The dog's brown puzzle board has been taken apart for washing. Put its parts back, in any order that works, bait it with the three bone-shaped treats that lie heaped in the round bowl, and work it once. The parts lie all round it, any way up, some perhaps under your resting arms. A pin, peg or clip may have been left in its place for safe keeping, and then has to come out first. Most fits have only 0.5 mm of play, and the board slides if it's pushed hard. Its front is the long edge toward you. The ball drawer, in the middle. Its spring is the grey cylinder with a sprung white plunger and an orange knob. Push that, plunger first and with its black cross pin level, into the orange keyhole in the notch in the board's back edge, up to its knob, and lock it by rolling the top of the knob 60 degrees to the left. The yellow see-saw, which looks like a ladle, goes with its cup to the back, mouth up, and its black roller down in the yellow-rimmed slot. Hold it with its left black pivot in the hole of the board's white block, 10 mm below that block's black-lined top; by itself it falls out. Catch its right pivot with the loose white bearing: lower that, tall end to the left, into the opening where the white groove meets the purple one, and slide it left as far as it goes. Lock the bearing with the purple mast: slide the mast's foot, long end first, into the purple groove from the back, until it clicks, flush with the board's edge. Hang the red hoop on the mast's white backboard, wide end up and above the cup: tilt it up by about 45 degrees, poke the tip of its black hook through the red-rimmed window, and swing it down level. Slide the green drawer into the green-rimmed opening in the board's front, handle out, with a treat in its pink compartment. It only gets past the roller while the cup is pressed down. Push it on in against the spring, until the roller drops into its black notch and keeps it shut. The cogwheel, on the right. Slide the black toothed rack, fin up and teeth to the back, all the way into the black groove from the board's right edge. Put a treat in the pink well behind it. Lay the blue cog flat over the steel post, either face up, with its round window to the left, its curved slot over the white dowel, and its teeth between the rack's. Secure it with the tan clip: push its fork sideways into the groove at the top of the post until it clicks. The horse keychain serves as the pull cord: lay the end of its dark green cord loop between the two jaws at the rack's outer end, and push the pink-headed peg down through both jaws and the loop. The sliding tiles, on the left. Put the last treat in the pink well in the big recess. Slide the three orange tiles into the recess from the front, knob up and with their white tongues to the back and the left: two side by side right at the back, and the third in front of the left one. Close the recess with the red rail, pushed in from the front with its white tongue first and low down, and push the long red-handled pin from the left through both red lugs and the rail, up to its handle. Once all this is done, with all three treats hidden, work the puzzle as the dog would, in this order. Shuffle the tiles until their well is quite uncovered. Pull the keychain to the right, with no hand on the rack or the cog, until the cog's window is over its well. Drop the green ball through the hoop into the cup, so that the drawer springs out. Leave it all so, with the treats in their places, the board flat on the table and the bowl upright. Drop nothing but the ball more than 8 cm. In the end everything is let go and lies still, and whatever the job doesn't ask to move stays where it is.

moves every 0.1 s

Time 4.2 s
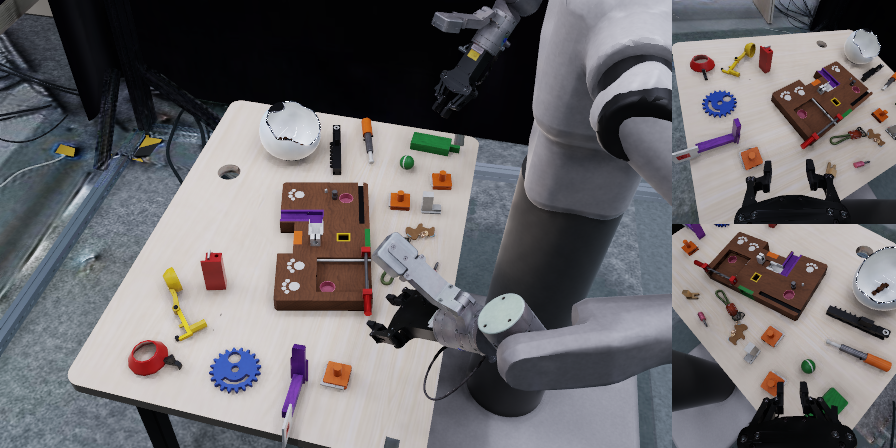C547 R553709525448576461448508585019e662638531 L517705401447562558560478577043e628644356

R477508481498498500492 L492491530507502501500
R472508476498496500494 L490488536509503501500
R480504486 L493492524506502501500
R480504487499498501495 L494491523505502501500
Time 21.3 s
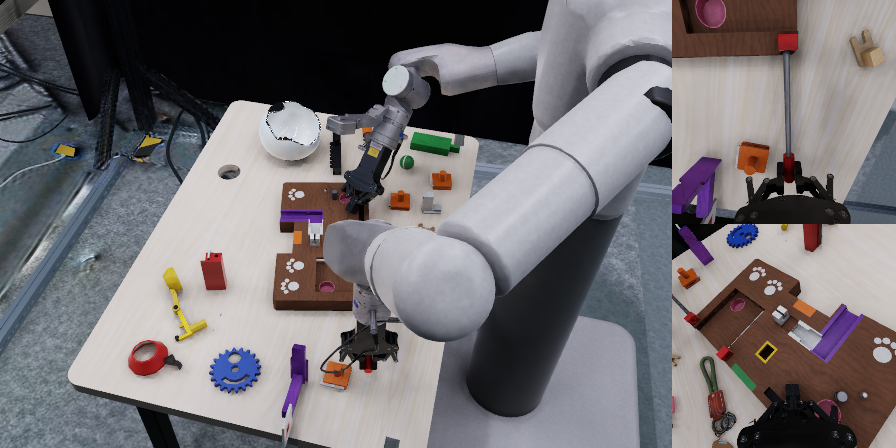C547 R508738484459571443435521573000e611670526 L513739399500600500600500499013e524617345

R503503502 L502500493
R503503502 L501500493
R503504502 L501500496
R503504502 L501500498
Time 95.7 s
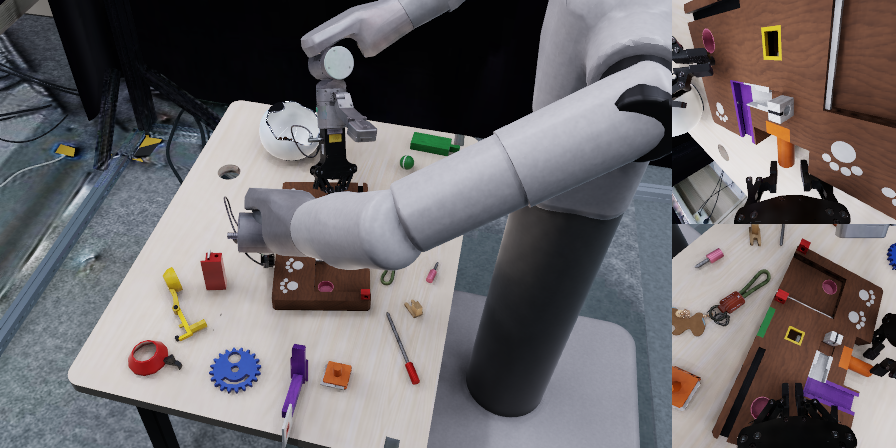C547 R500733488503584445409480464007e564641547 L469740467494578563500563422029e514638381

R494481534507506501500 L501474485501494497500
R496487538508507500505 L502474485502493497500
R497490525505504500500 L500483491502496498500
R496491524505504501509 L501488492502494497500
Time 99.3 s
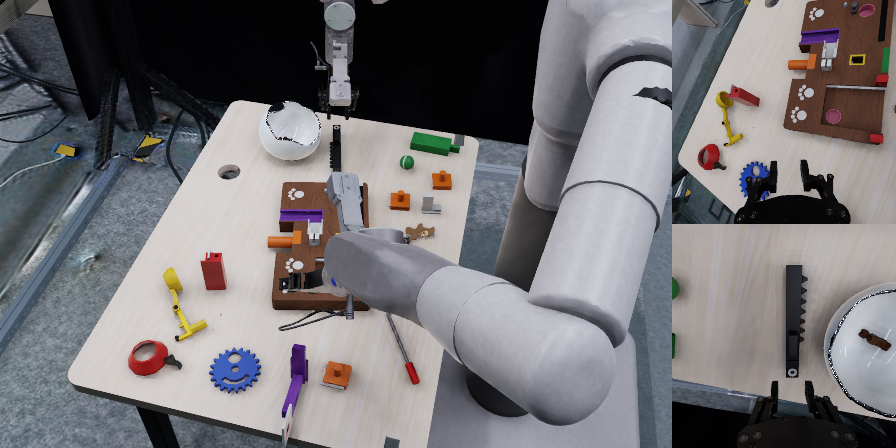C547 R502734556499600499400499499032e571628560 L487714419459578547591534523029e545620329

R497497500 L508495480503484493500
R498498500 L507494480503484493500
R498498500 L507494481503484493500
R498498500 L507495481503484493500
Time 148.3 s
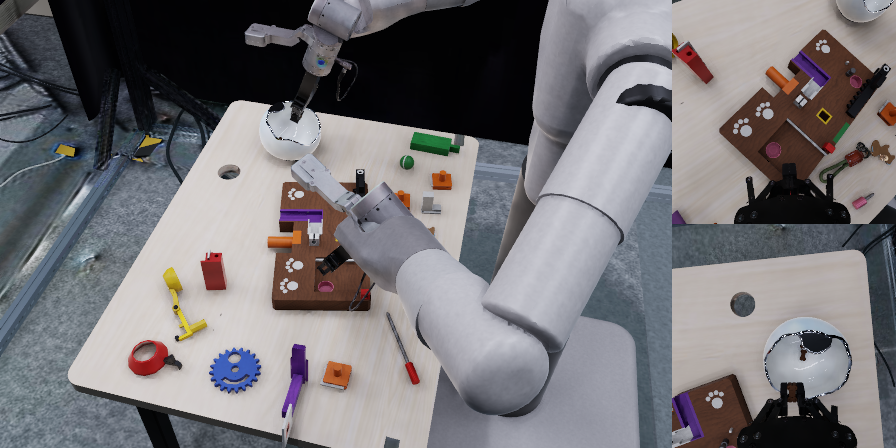C547 R481718533469594512534500594011e576646551 L501720440475585547572484567000e538635339

R511499483500497500490 L499490480499497501500
R517502476500496500490 L498488474498497501500
R522504468499494500490 L496486467497495502500
R517504479500496500490 L497489478498497502500
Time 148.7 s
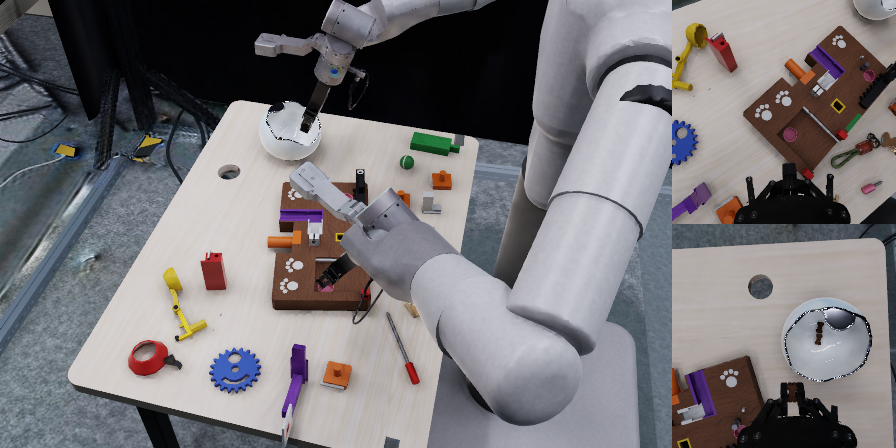C547 R486718524468594509529500596011e579648551 L500716430471586543569488571000e543628333

R516507480500496500490 L498491477498497502500
R518509475500495500490 L498491472498496502500
R522512469500494499490 L497490465497495502500
R516508479500496500490 L498493477498497501500
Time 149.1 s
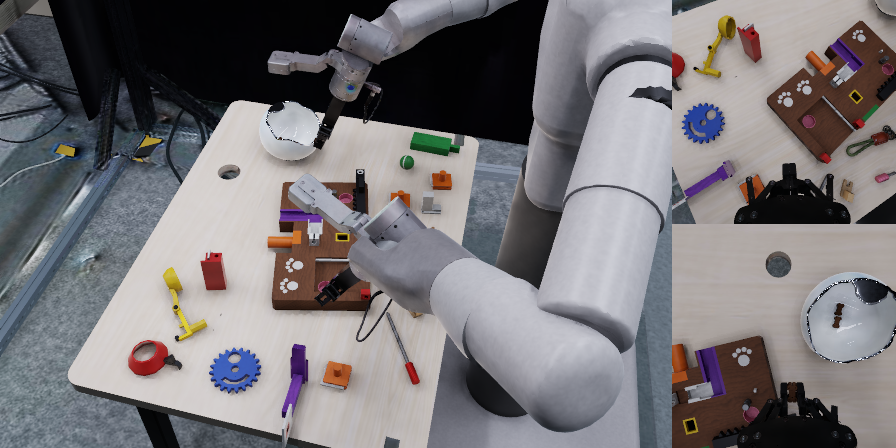C547 R493722515467594508524500597011e582650550 L499714419467586538566492575000e548621328

R515510478500496500490 L498495477498497501500
R517513475500496500490e503503498 L498495472498496502500
R520517470500495499490e502504497 L498495466497496502500
R514511479500495500490 L500497476498497501500
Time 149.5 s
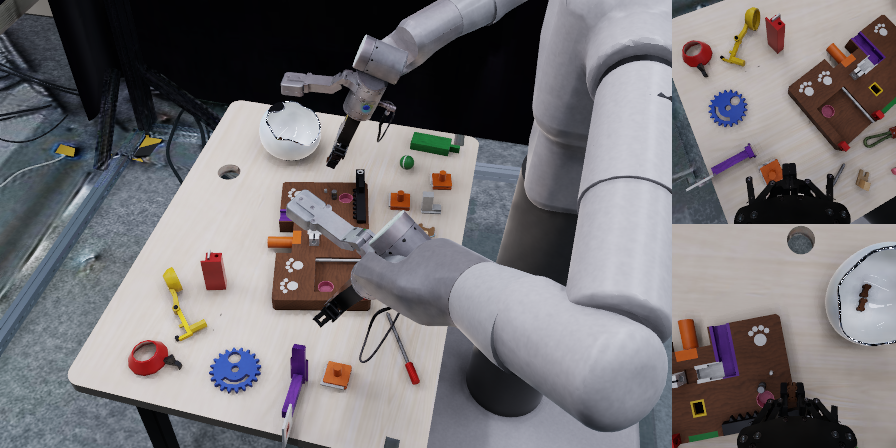C547 R499726507467594507519500598011e583652549 L498712409464587534562495578000e552615325

R510509483500496500490 L499498480498497501500
R510510485 L499498483
R510510484500498500490 L499498483499498501500
R509508486499497500490 L499499485
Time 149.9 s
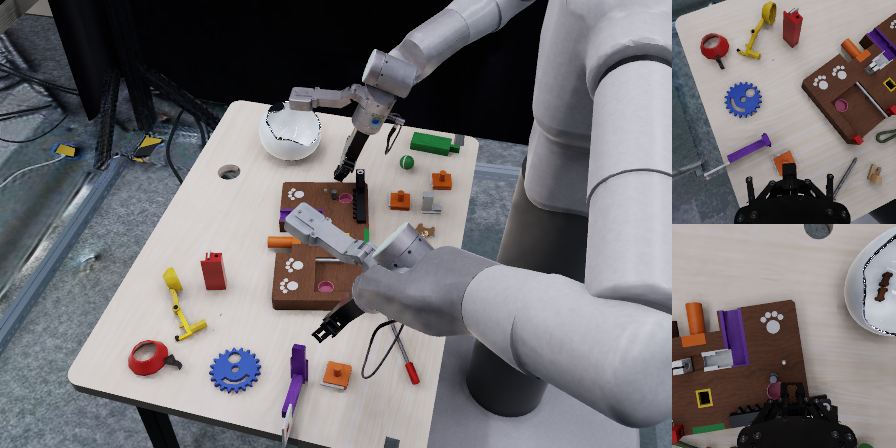C547 R503730501467594505515500599011e584654548 L498712401461587531559498581000e555610323

R507506489 L500499488499498501500
R505505492 L500499491
R504504492 L500499494
R503503493500498500490 L500499495499500500500
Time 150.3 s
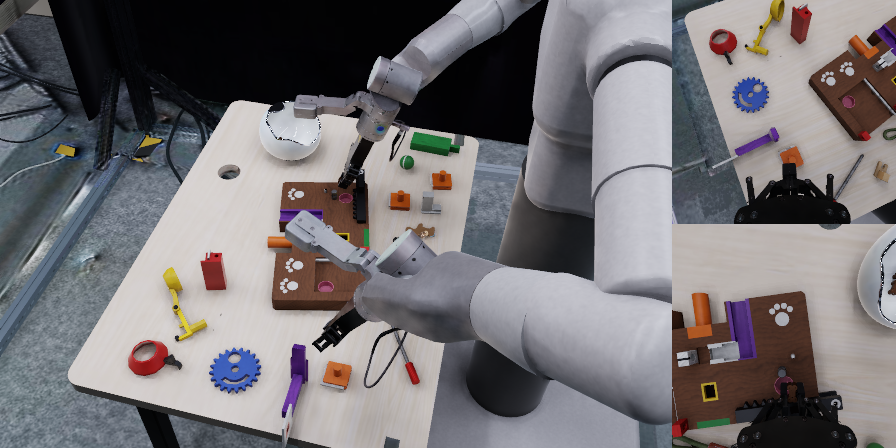C547 R505732498467594504514500599011e585654547 L498712397460587529558499581000e557608323

R503503494 L499499495
R503502495 L499499495499499501500
R503503495 L498499495
R502502495e496498501 L500499496
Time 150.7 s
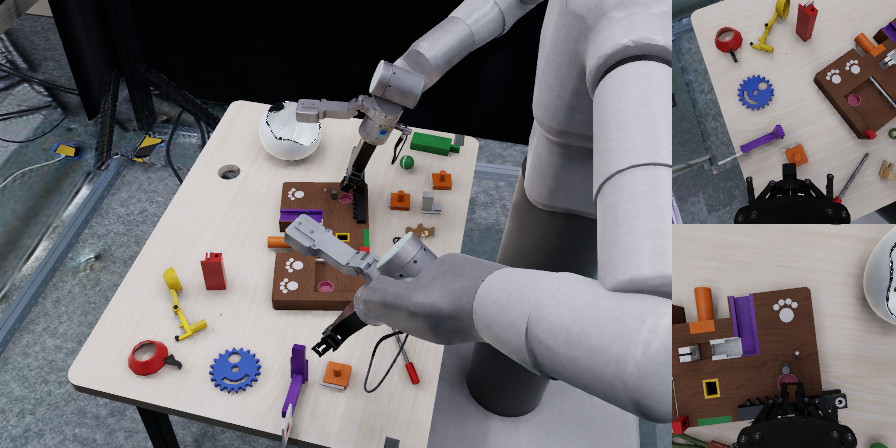C547 R506733496467594504513500599011e585655547 L497711395459587528557500582000e558607323

R502501496e496497501
hold
R498499501
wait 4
R499504501
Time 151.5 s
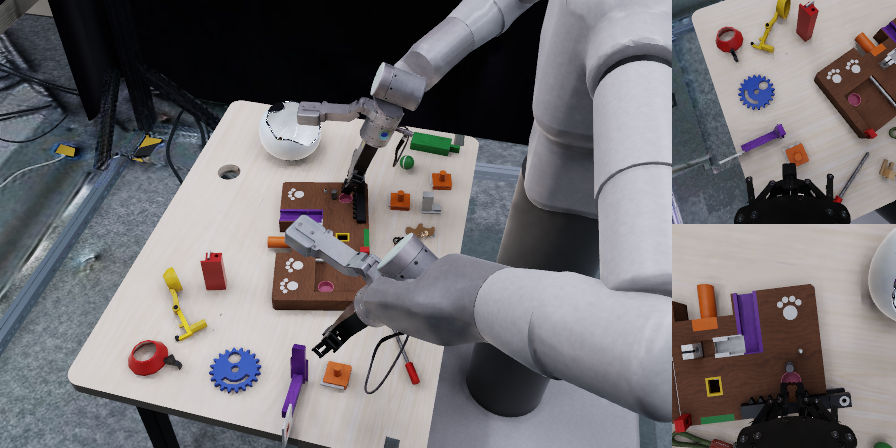C547 R506734496467594504513500599011e584654547 L497711395459587528557500582000e558607322

R499508501
R499509500
R500506498
R501505498
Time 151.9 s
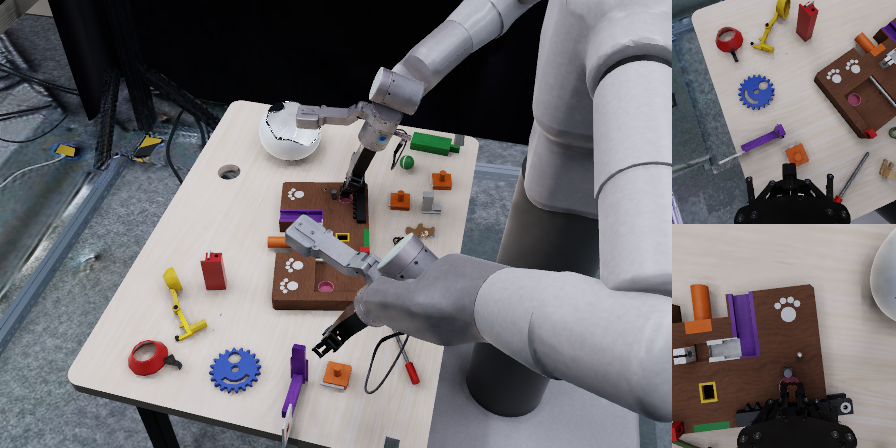C547 R505736496466594504513500599011e583655546 L497711395459587528557500582000e558607322

R501506498
R501507498
R501505498
R501504498
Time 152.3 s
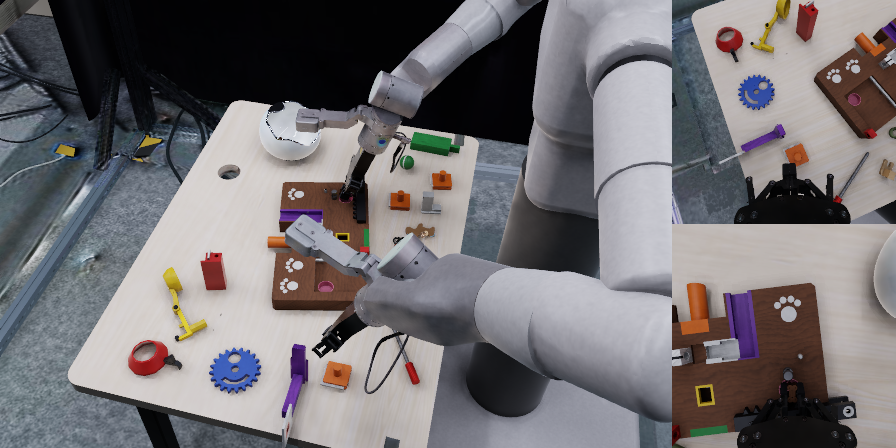C547 R505738496466594504513500599011e583655546 L497711395459587528557500582000e558607322

R501505498
R502504498
R502502498
R501501498
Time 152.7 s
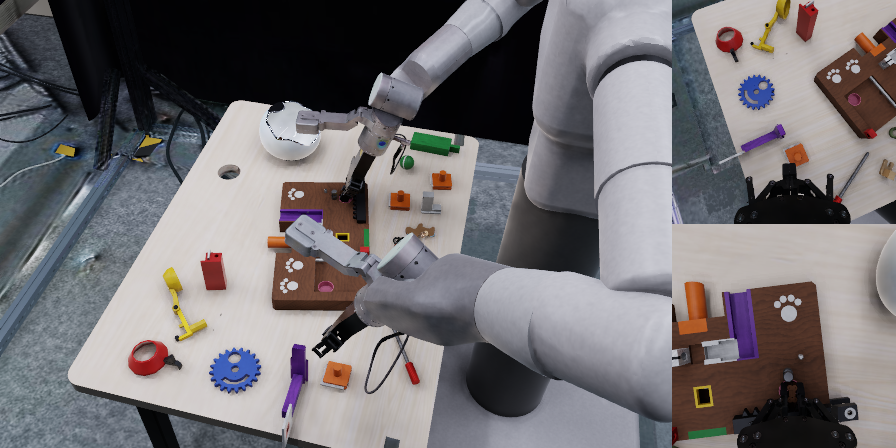C547 R505739496466594504513500599011e583655545 L497711395459587528557500582000e558607322

R501501498
R501500498
R501500498
R501500498
R501500498
R501500498
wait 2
R501501500500499500514
R501500500500500500505
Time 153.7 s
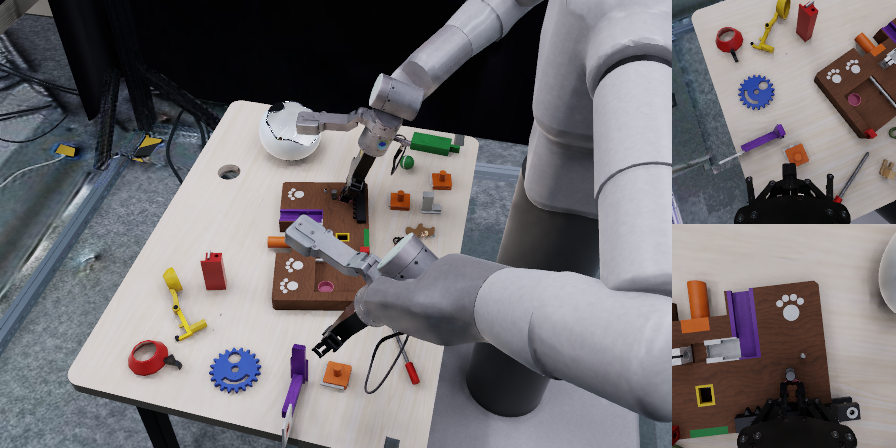C547 R506739496466594504512500599015e583655545 L497711395459587528557500582000e558607322

hold
hold
hold
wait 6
R500486501 L494503502495505498514
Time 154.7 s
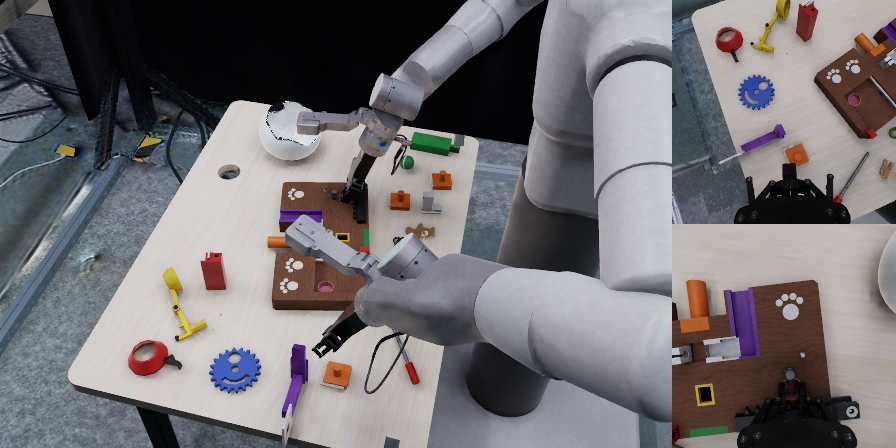C547 R506738496467594504513500599016e584655546 L497712395461588527558501581001e557608323

R500471501 L488507505490510495508
R504467510500498502500 L484505508490511496512
R509470519500496504500 L484503508492509497505
R514476526501496503500 L487504506492508497500
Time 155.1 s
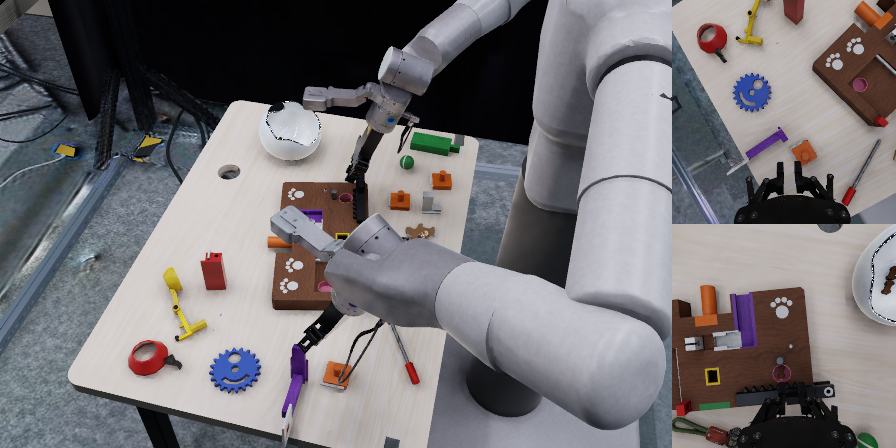C547 R509727500464593503510501600016e588650553 L493714396470593519570508571013e551615326

R517480528501496503500 L488504505492508497508
R518481529500496503500 L489504506493509497507
R520482531501496503500 L488505506493509497505
R512489521 L492503504495505498500
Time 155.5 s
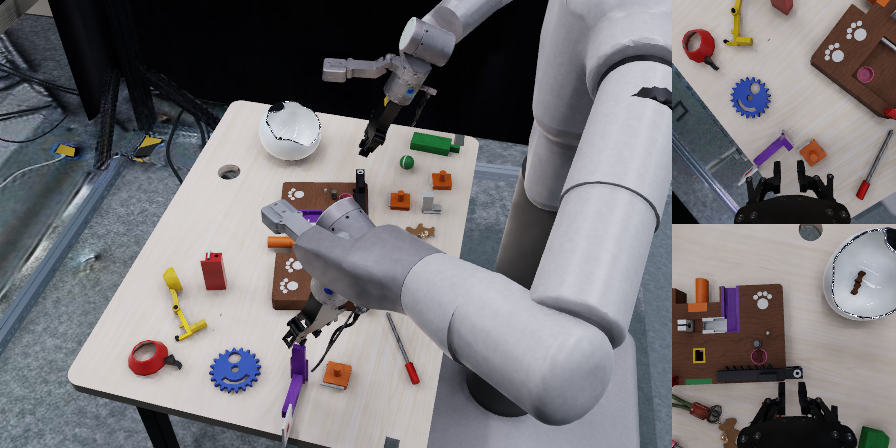C547 R515720509460592500505502600016e597642562 L489716398475596513578512562020e545621329

R513492521501498501500 L493503504495504498507
R516489524500497502500 L492505503493507497507
R520487533501496503500 L490505505492509496505
R514492522501498502500 L493503504495505497500
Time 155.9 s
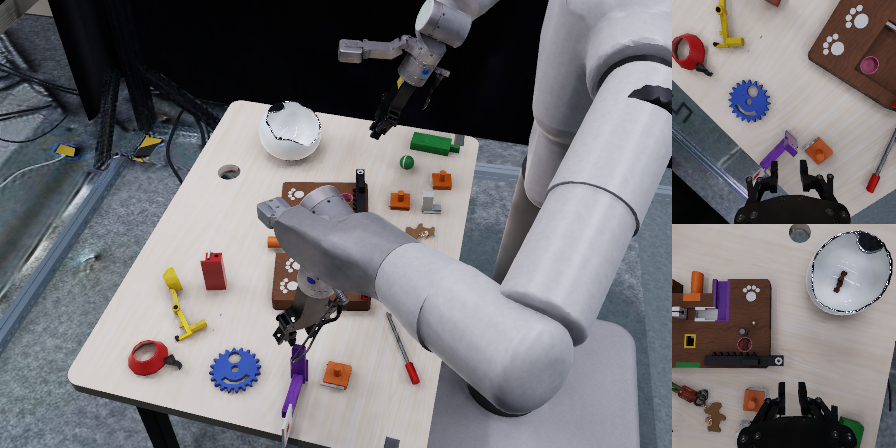C547 R521715518457590499500502600016e607631568 L486717399481598506584514553027e538625335

R515495523502498502500e522479508 L492503504495504498507
R517494525501496503500e526472509 L492505502493507497507e478496516
R524495534501496502500 L490506505492509496505e473492520
R517498523 L491502502495505498500
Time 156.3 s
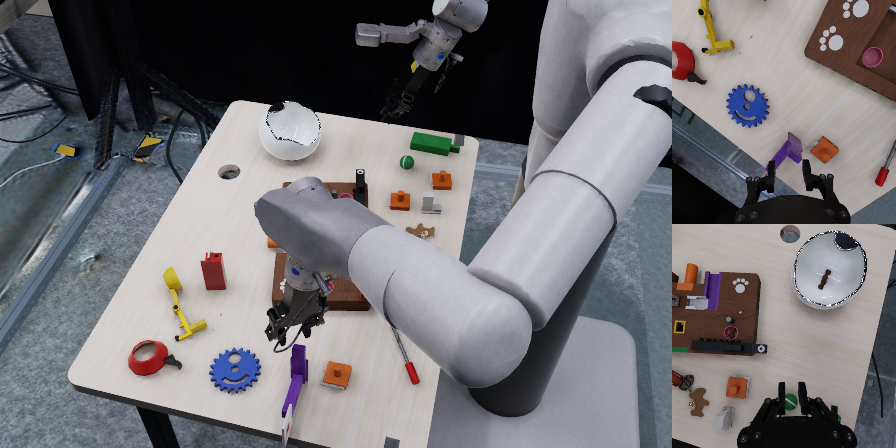C547 R527712528454589497495501600016e616619572 L483719401485599499589514543034e530624341

R516499524501498501500 L491501503495505498506
R518498525500496503500 L492504502492507497506
R524499536502496502500 L489504504491509497500
R518501524 L492502502495505498500
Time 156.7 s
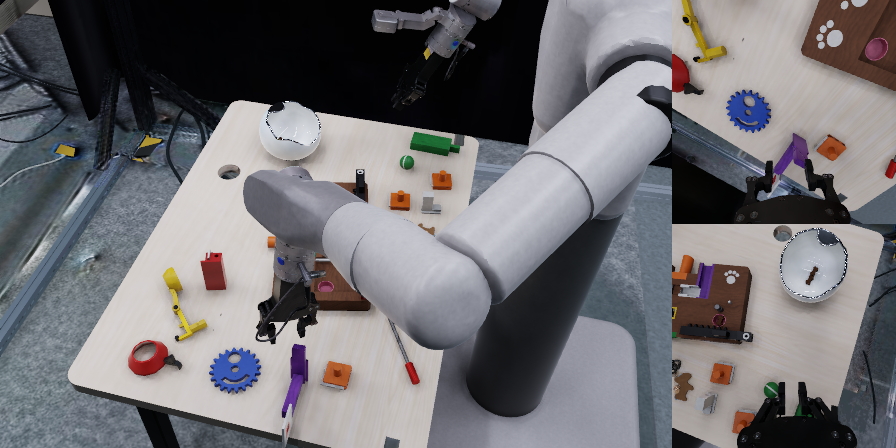C547 R533711537450587494490501600016e621608573 L481721402489599491593514534039e522620349

R509502512 L489503502493507498505
R502501502 L487507503489511495505
L483511507487513495506e466480552
L481514505486513496500e470482558
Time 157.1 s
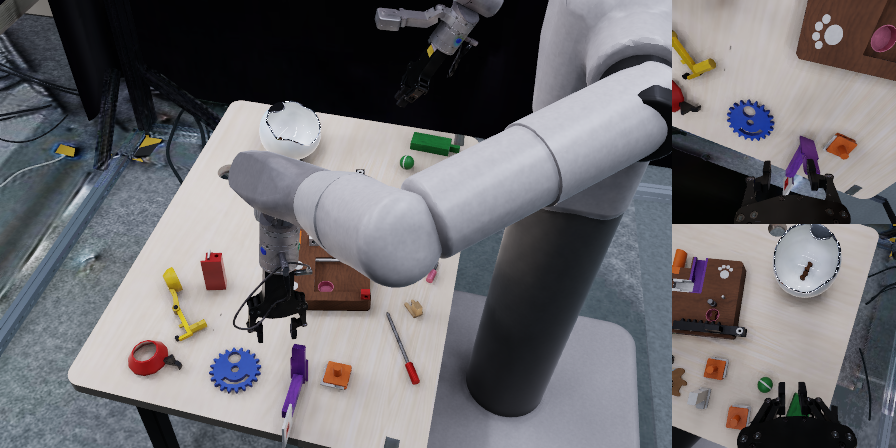C547 R534711538451587495490500600016e622606573 L477725404493597479598511518045e513616363

L481518503486514496500
L481521504486514496500
L484521503487512496500
L487518503489510496500
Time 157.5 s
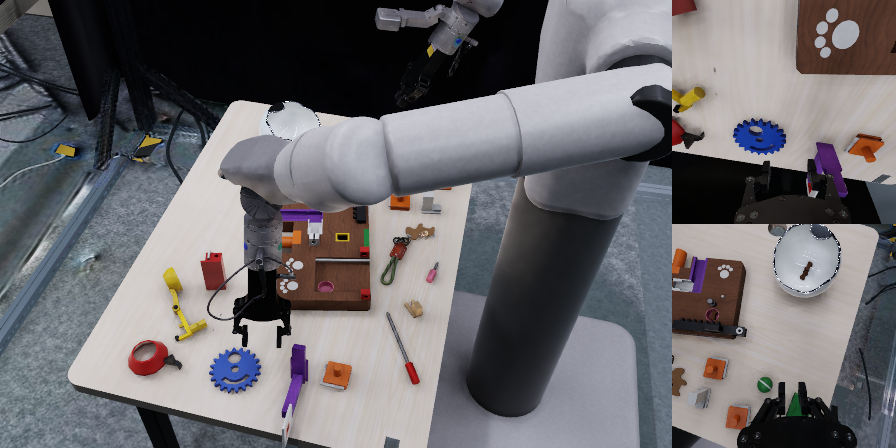C547 R534711538451587495490500600016e622606573 L470732406495593463600505498046e507616384

L489515502491508497500
L493509501495505499500
L495507500496504499500
L495507500495504498500e503515511
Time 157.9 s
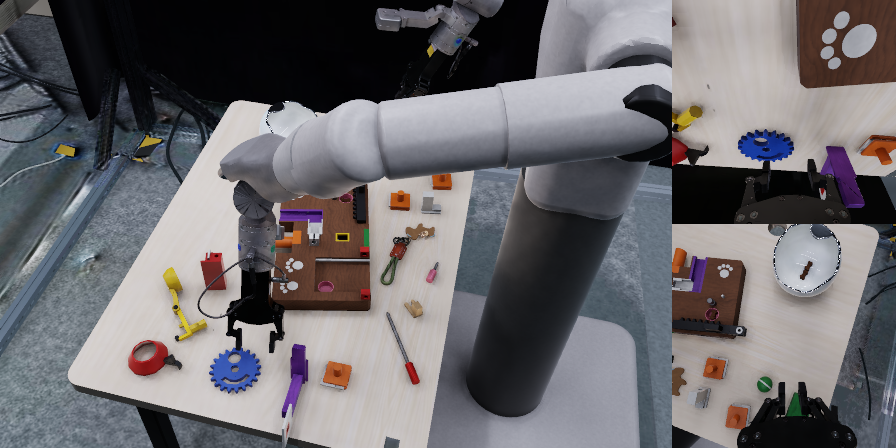C547 R534712539451587495490500599016e622606573 L467736406494590456599502490046e507620394

L495508501495504499500e504518510
L499509503498502498500
L499507502498502498500
L496505501497502499500
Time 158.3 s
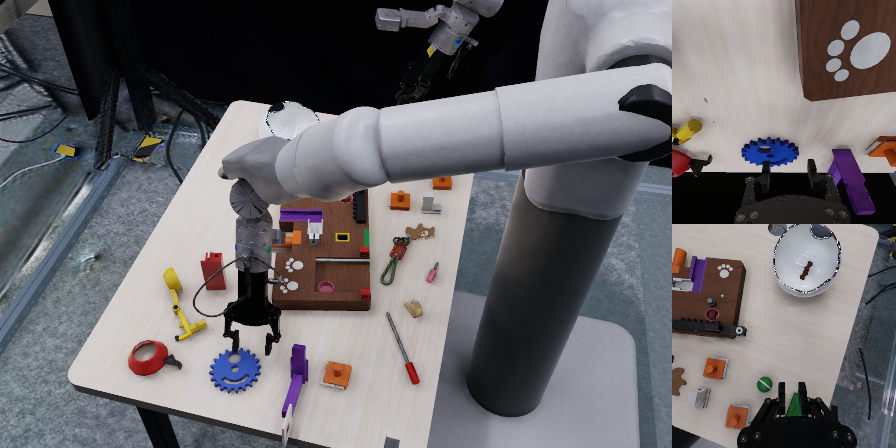C547 R534711539451587495490500599016e622606573 L466738407494588453599499486046e508625398

L497505501497503500500
L497505501497503500500e504513502
L498504500498502499500e504513500
L503505502
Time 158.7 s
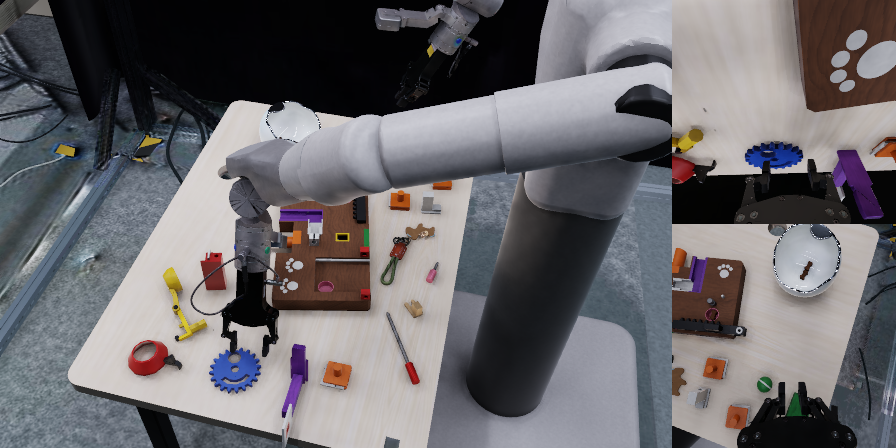C547 R534711539451587495490500599016e622606573 L465740407493587450598498483046e509629400

hold
hold
hold
L499504498
L499507496
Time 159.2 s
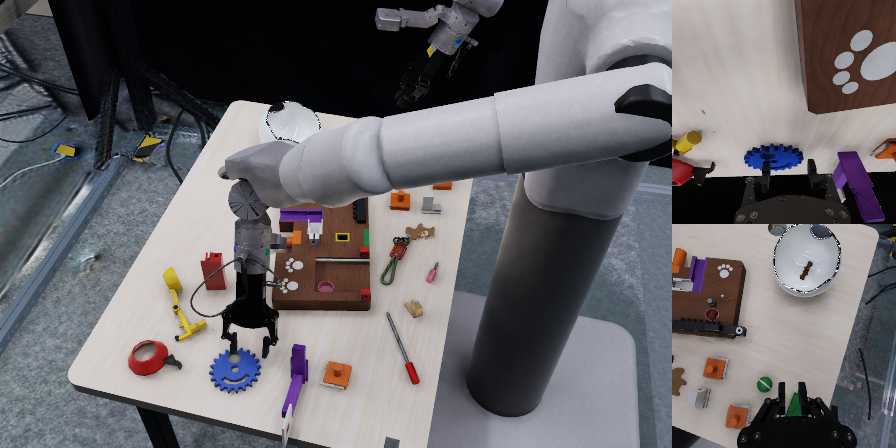C547 R534711539451587495490500599016e622606573 L465740407494587450599498483046e510629400

L499508495501500501500
L499507496
L501505497
L501505499
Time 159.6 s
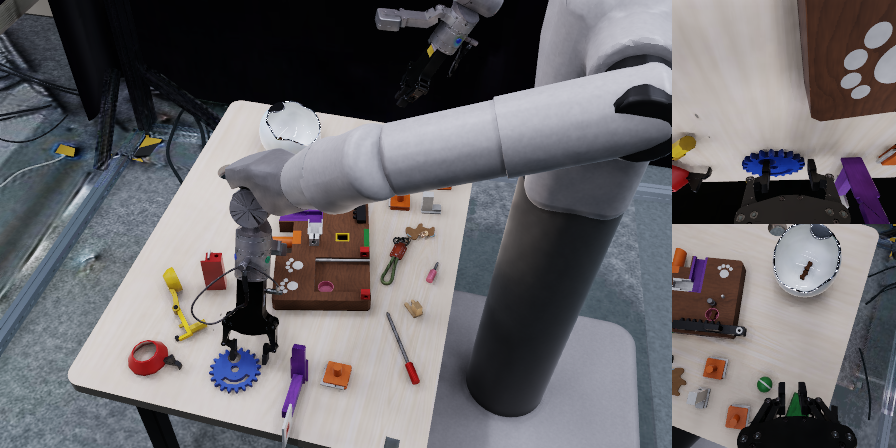C547 R534711539451587495490500599016e622606573 L465743405493587451599499483046e510631399

L500505499e503508497
L500506500e503509498
L502507500
L501504499
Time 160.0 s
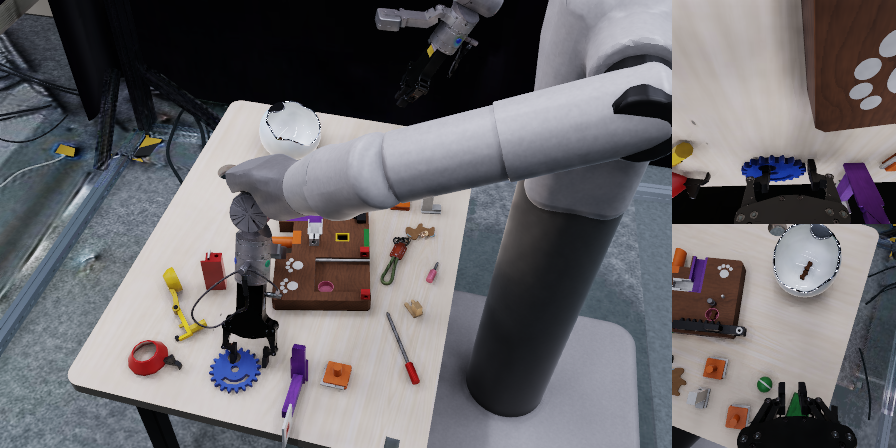C547 R534711539451587495490500599016e622606573 L465745405493587451599499483046e511634399

hold
hold
hold
L500500500500500500460
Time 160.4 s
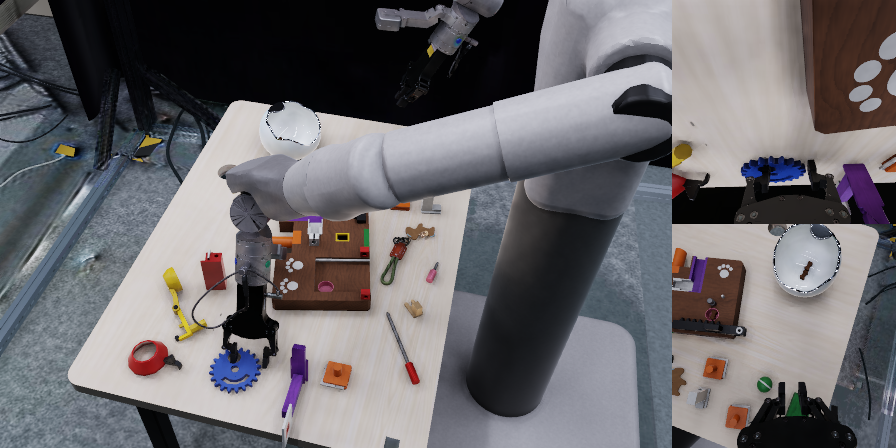C547 R534711539451587495490500599016e622606573 L465745405493587451599499483046e511634399

L500500500500500500460
L500500500500500500466
L500500500500500500468
L500500500500500500469
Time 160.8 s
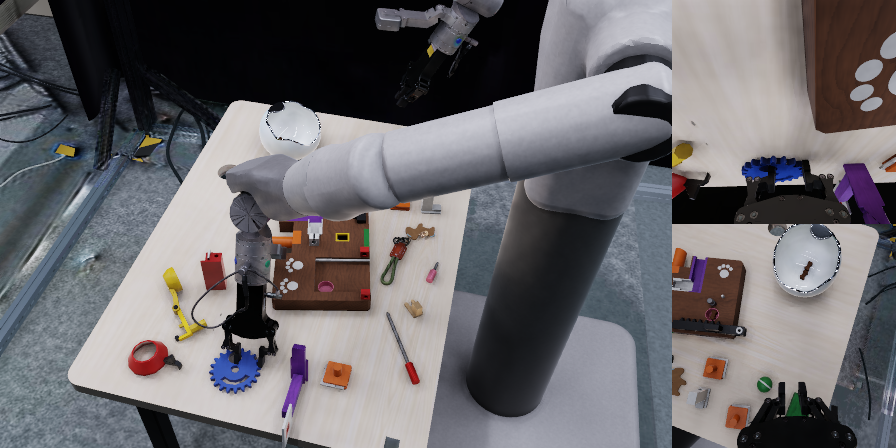C547 R534711539451587495490500599016e621607573 L464745405493587451599499483033e511633399

L500501500500500500469
L500500500
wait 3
R491498488501499495500 L501489502500502501490
R482496477503497489500 L501478503500503502490
R478492476501497495500 L498481502
R475495475500497495500 L498487506500508505490
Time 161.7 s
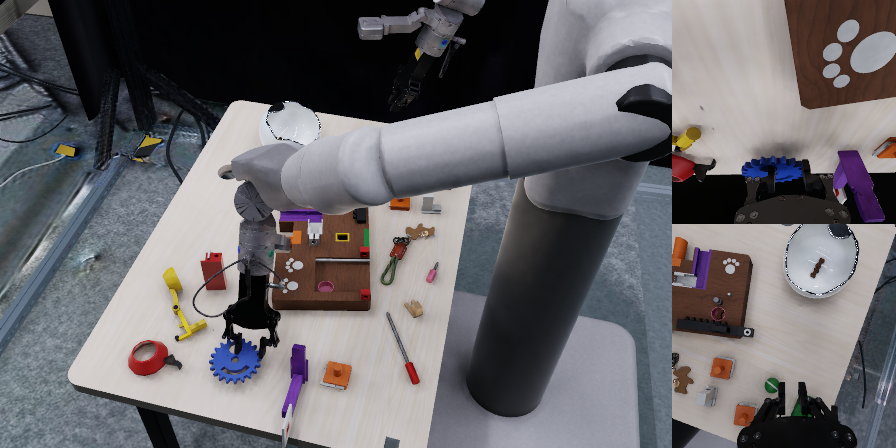C547 R531711534460592497487498599016e617615573 L465740406490587452598500481033e509629396

R478502474502497489500 L501490511499514508490
R477498475500497495500 L504494509500510505490
R476501474500497495500 L503495509500509505490
R479508475503497490500 L501493510499512508490
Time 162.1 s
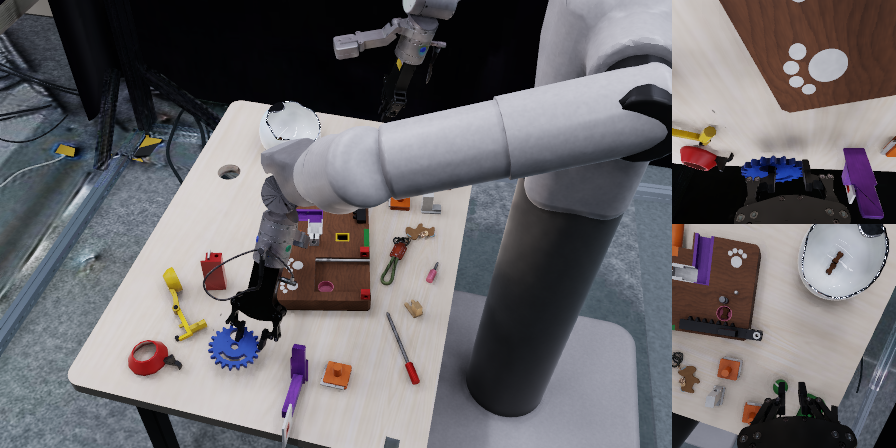C547 R525713526476597500484496599016e605629569 L465737411472584454593511464033e508626392

R479505474500497494500 L504495510499510505490
R487500484 L504496509500511505490
R496500497e491493502 L501493512500515508490e500500491
R500500498e493490504 L506493514499517508490
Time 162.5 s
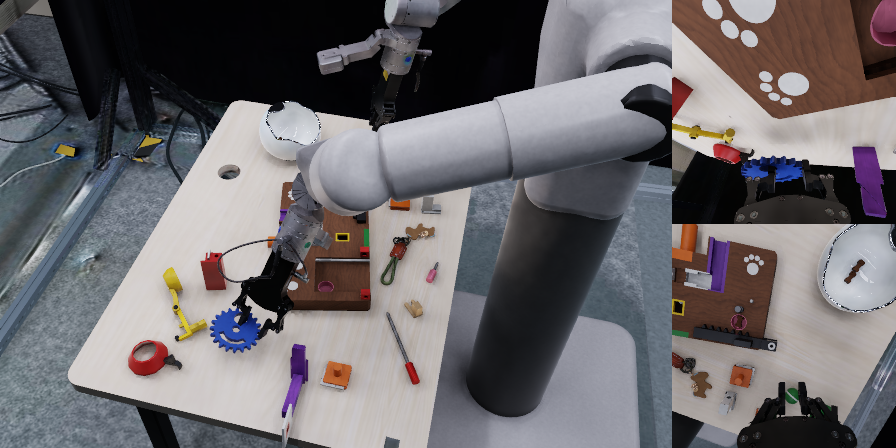C547 R521714521479598499481497598016e597634566 L466734415455580461582519447033e508625390

R498498501 L507494515499516508490
R498498500 L506494515499517508490
L505493515500517508490
L506493515500517508490
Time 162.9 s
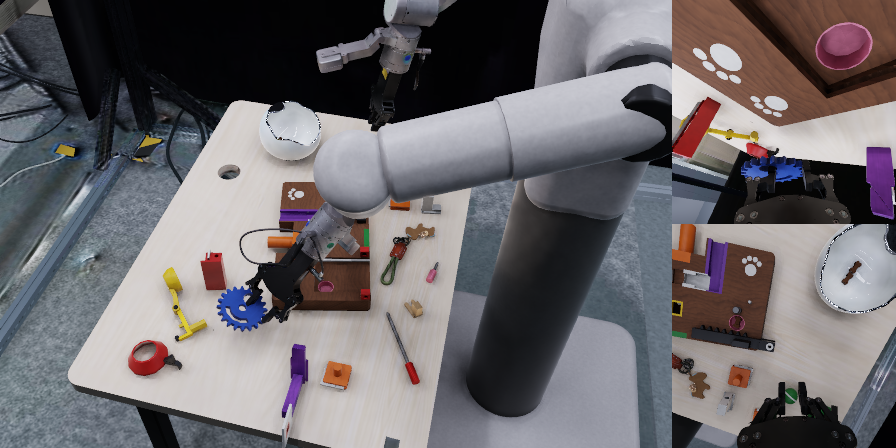C547 R520714521479598499482497598016e596632567 L468731422438574474564528428033e508625388

Re494491503 L505493514499517508490
Re493490504 L506494514499517508490e509521475
R499498502 L510497512500516507490e508517479
R499498501 L512498512500516505490
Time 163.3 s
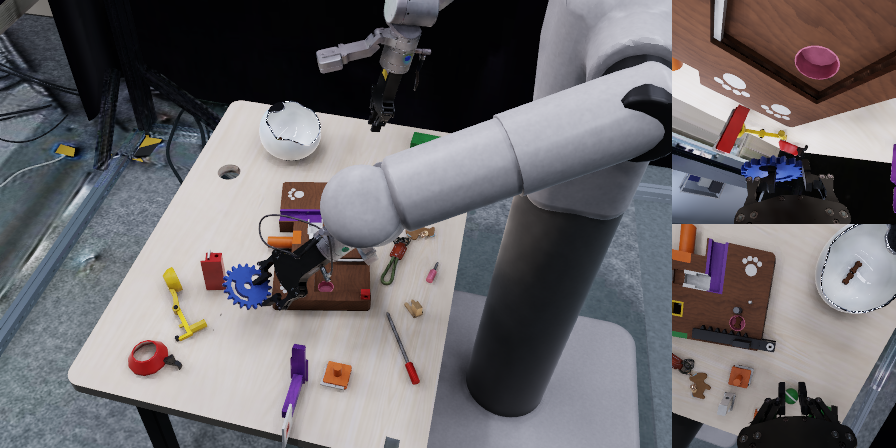C547 R520714521479598499482497598016e594630568 L470728429425566491540534415033e510630382

L507495513499517506490
L505493515499518507490
Re495494502 L505493514498517506490e503502490
Re495492502 L505493514498517506490e503502486
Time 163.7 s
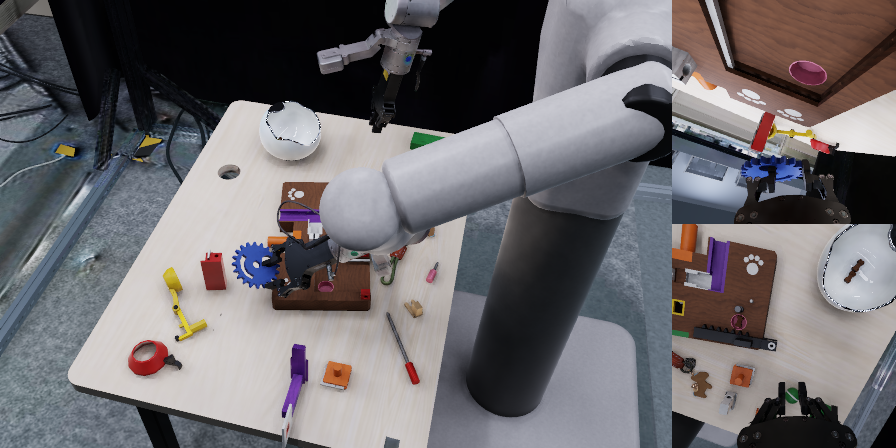C547 R521714521479598499482497598016e594629568 L472725436419558510513535407032e510629380

R498499502 L506495512499516505490
R498499501 L506495512499516505490
L504495510498514504490
L502495509498511503490e505503484
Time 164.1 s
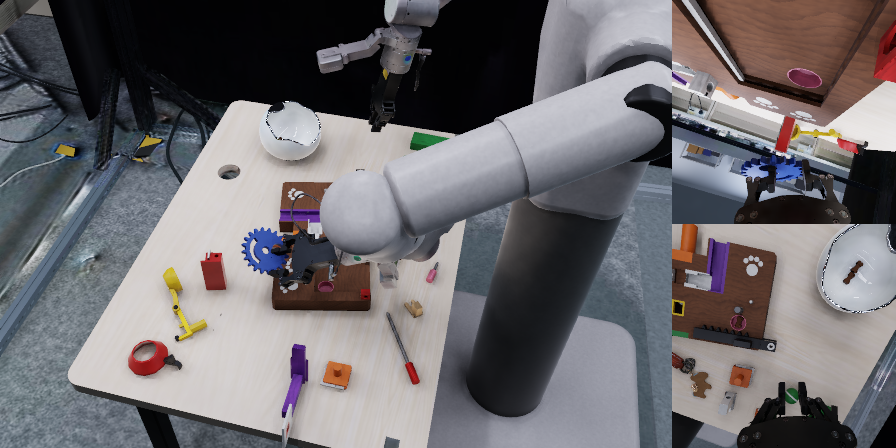C547 R520714521479598499481497598016e593628569 L475723441420553527491534406032e511628377

L500496505499506502490e508508481
Re496494501 L500499500500503501490
Re495493502 L502499503500505501490
R499499502 L502498505500506502490
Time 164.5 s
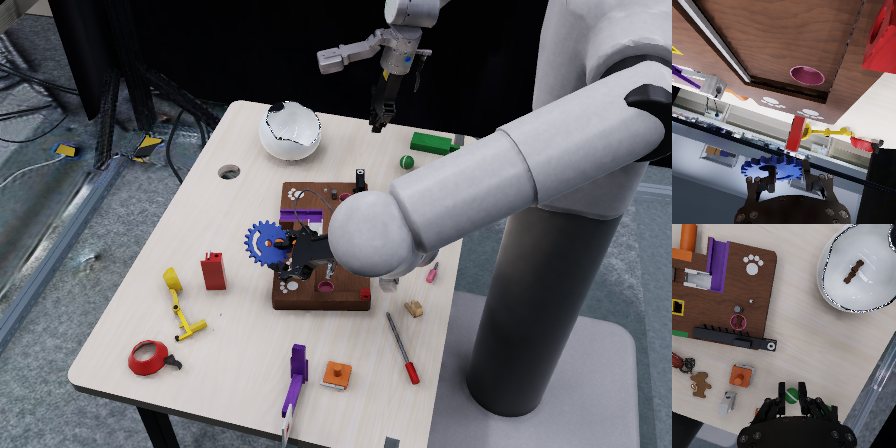C547 R521714521479598499481497598016e593626569 L475722443421552532484533407032e512630372

R499499501 L501498504499505502490e508507484
L500498504499505502490e510509481
L500499500500503501490
L500499502500504501490
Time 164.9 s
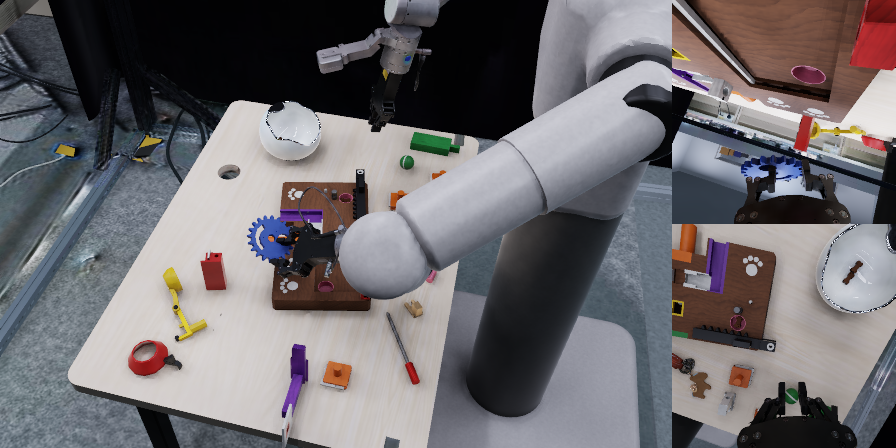C547 R520714521479598499482497598016e592626569 L476722445423550538475532408032e515632367

L499499501e505503492
Le505504493
L499500498
hold
